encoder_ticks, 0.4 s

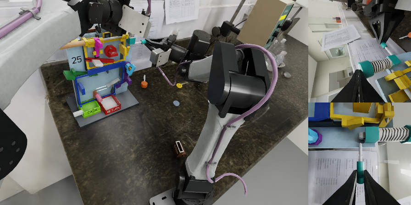R joints -25 108 62 46 -67 -90, 480 -282 263, 74 67 0, 0 0 100, 12. L joints -39 124 129 -25 13 95, 465 -197 370, 57 -76 -33, -20 26 -94, 0. Camera -34 6 597, 54 -41 -74, -41 -89 20
1766,3282,2759,2571,1289,1022,12,1601,3458,3516,1764,2198,3127,0

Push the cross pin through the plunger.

1766,3282,2759,2571,1289,1022,0,1598,3466,3517,1759,2191,3126,0
